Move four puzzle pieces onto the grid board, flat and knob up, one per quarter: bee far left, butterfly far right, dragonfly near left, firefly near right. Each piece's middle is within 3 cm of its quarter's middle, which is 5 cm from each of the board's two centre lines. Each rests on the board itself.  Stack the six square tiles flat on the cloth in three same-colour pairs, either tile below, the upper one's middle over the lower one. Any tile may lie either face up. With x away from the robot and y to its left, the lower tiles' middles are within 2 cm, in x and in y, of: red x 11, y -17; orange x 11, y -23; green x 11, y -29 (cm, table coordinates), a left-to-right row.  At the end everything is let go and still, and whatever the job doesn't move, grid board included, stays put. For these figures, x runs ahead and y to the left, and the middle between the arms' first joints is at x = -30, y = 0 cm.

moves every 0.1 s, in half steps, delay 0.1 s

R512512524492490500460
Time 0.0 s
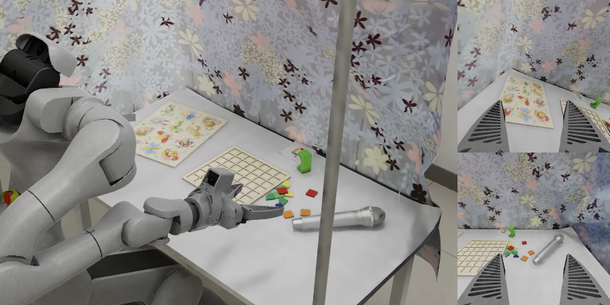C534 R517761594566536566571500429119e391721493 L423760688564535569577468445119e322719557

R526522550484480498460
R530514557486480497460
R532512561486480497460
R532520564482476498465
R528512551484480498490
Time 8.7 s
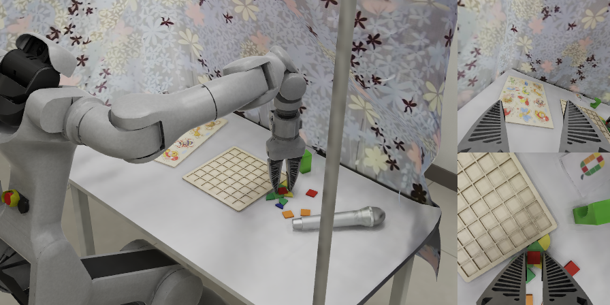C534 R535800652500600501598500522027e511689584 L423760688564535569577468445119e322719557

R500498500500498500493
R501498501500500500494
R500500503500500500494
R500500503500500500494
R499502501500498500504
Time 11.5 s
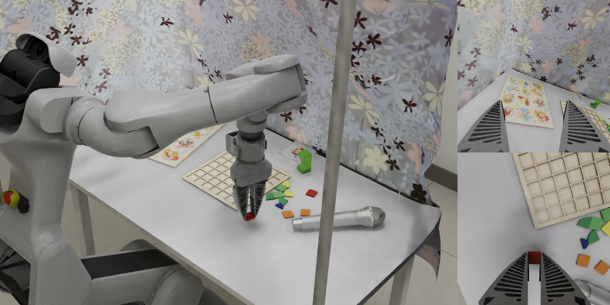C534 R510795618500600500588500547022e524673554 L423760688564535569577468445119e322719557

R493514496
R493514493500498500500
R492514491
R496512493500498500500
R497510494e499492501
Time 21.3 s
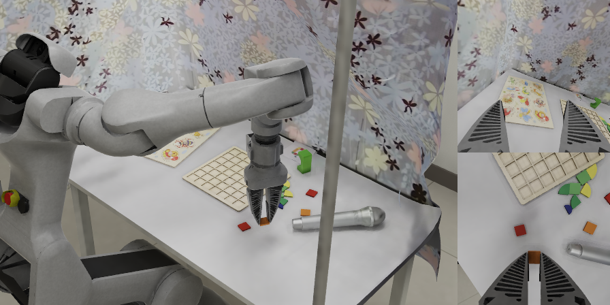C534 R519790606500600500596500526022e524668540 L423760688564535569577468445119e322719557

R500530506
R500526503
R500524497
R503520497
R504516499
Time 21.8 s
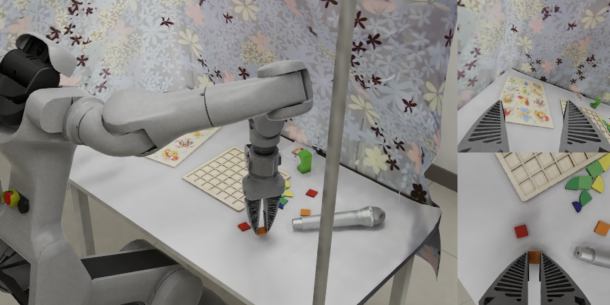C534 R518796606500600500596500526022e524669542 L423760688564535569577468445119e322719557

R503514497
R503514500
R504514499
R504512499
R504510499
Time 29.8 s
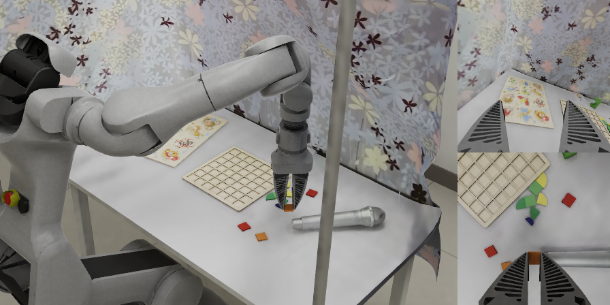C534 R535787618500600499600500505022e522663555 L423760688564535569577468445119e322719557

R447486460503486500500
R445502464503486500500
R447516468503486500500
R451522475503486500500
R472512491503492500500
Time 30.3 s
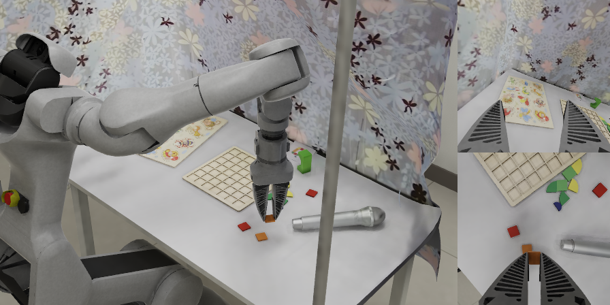C534 R522787606500600499598500518022e523660544 L423760688564535569577468445119e322719557

R491518503503494500500
R500528508503494500500
R493534504501494501500
R493528504
R496522504503496500500e504520496
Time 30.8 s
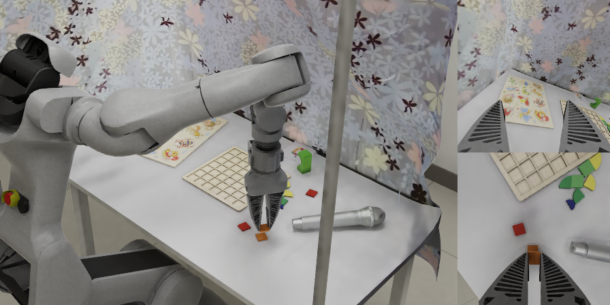C534 R519793605500600499597500523022e523663543 L423760688564535569577468445119e322719557

R500518506e504520496
R496514507
R497512506501498501500
R500510508
R498508510503498500500
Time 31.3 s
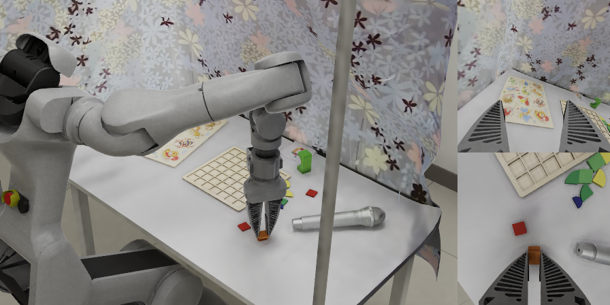C534 R519798604500600499597500525022e524666543 L423760688564535569577468445119e322719557

R497508508
R498508510
R500504508
R501500510
R501500510
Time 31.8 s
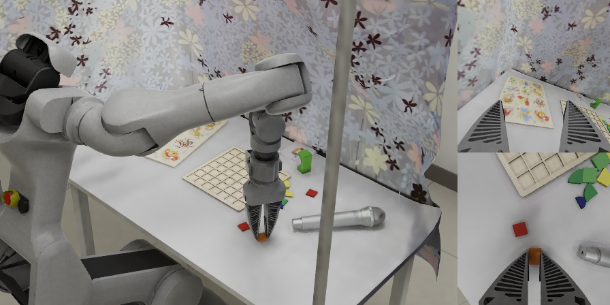C534 R518799604500600499597501526022e524667544 L423760688564535569577468445119e322719557

R501500510
R501498510
R501498507
R501498504
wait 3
R501498501500500500514
R501498501500500500511
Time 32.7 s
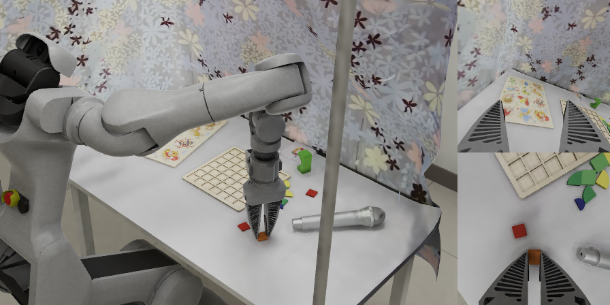C534 R519799605500600500597500526023e524667544 L423760688564535569577468445119e322719557

R501468504500494500507
R503438506499488499500
R520422520494478497500
R535420536494470497500
R546450550496472496500
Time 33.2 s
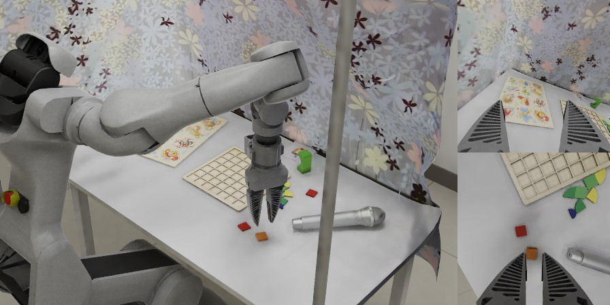C534 R521788608500600499593500537031e523661546 L423760688564535569577468445119e322719557

R547482557496478496500
R543500553494480497500e496514554
R540506550494478500500e497522551
R538510550494478500500
R539510549494480500500
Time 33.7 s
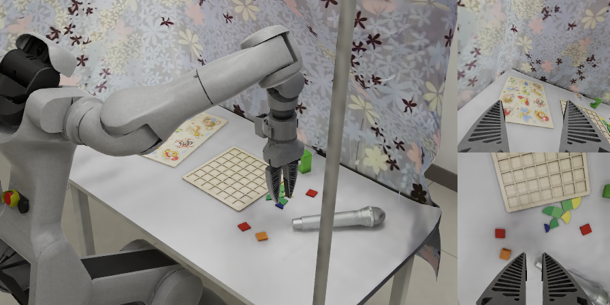C534 R534783623504600496583499555031e521659557 L423760688564535569577468445119e322719557

R538518547496480499500
R539526549496478499500
R536528546494478497500
R536534546494478497500
R535540544496480499500e488564545
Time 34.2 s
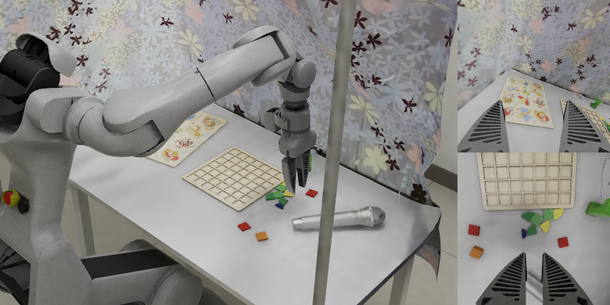C534 R545786637508600495571498570031e518665569 L423760688564535569577468445119e322719557

R531540537494482500500e487566541
R514530523496488501500
R510524521497488500500
R512520521497490500500
R511520520497490500500
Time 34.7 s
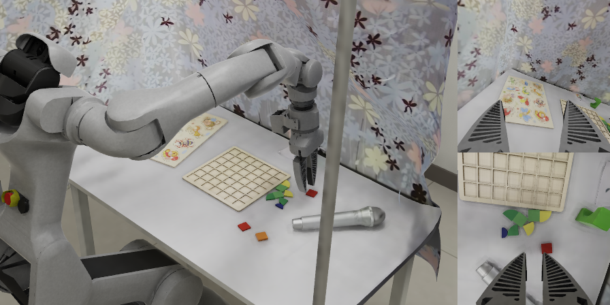C534 R552791645510599494562499579031e515676577 L423760688564535569577468445119e322719557

R508518517497492500500
R505516514497494500500
R503514511499494501500
R500512508
R500510506499496501500
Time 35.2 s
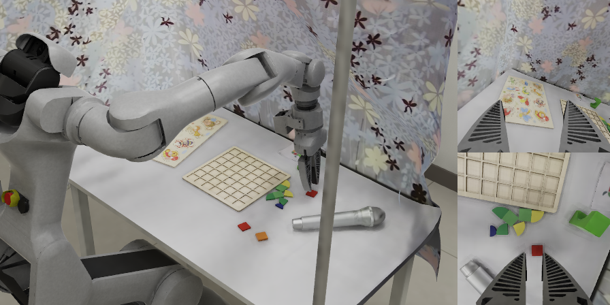C534 R556794649511599493557499582031e512684582 L423760688564535569577468445119e322719557

R500510506
R500510506497496500500
R500510506
R497508503e496504507
R496508499e499496501
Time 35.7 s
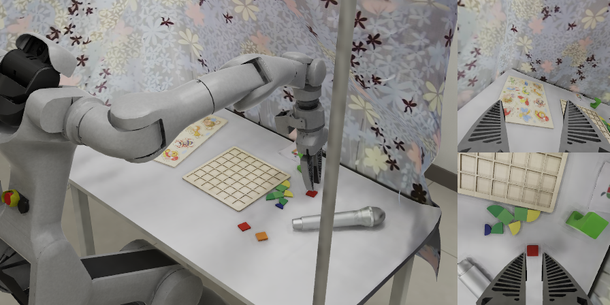C534 R557795651512599493555500584031e510688584 L423760688564535569577468445119e322719557

R497500503
R497498503
hold
hold
hold
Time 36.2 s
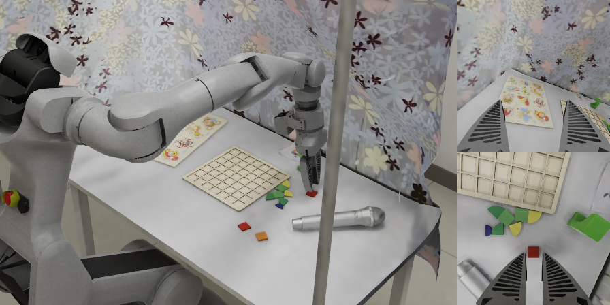C534 R557796651511599493554500584031e510687585 L423760688564535569577468445119e322719557

hold
R500508500500498500500
R500514500
R499518499
R497518497
R499516496e501500499
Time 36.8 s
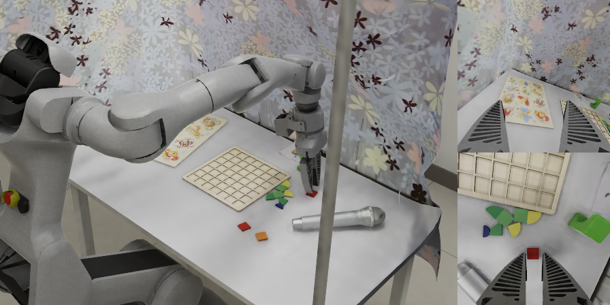C534 R557797651511599493554500584031e510689585 L423760688564535569577468445119e322719557

R499514496e501500499
R497508503
R497508506
R497508503
R494506500e504498496
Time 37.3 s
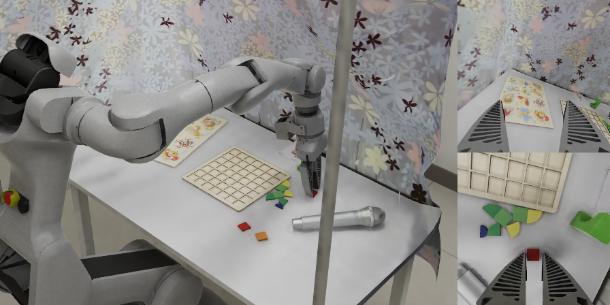C534 R557800651512599493554500584031e509690586 L423760688564535569577468445119e322719557

R496504499e504494496
hold
R497498503
hold
hold
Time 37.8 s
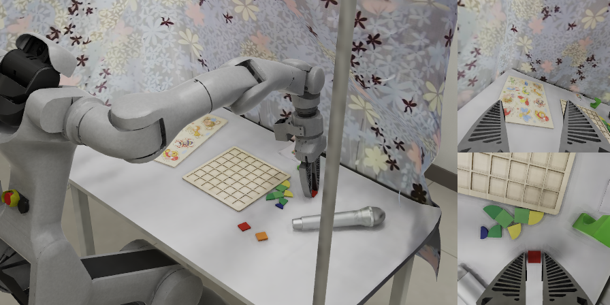C534 R556800651511599492554500584031e509689586 L423760688564535569577468445119e322719557

hold
hold
R503500500501498499484
R501500499501498499484
R501500496500500500494
R501500499500502500494
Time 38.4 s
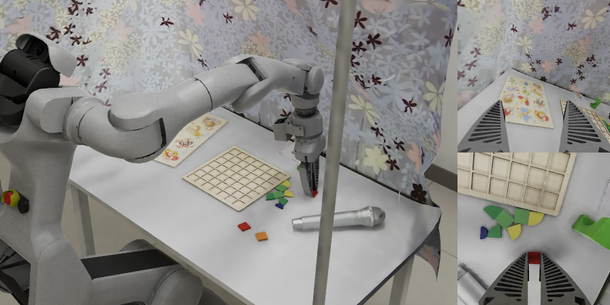C534 R557800651512599494553499585022e509688586 L423760688564535569577468445119e322719557

R497504497499500501494
R494506497499500501504
R494504500
R496502501
hold
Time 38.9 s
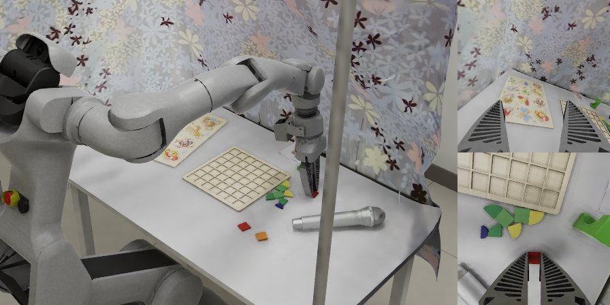C534 R556800650512599493553500585022e509688585 L423760688564535569577468445119e322719557

hold
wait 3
R485470490500496500500
R471440478500492500500
R467434466501492499500
R461452463503492497500
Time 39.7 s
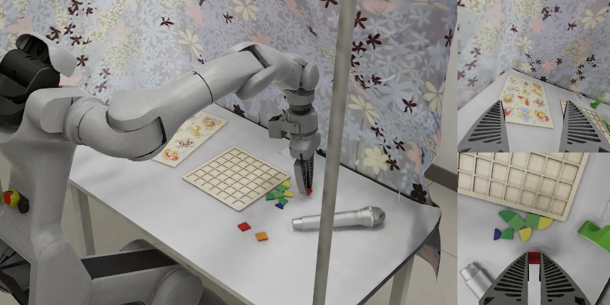C534 R551795648511599493550501587022e512678583 L423760688564535569577468445119e322719557

R452466457500492497500
R472474471
R471484473501494499500e507464470
R458492463501492499500e510464465
R447492457501490499500
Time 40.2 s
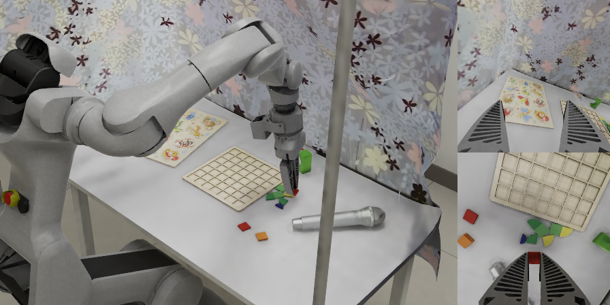C534 R540791639512599494544500590022e514661575 L423760688564535569577468445119e322719557

R468492473501494499500
R469492471500494497500
R459494461500492497500
R447494454499490499500
R466494468
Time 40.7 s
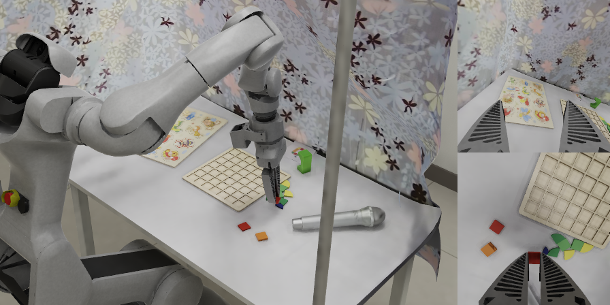C534 R527790630512599495536500593022e515653569 L423760688564535569577468445119e322719557

R468496470501494499500e505488479
R458500463501494499500e506488475
R448498461501492499500
R465496473501494499500
R475508483501494499500
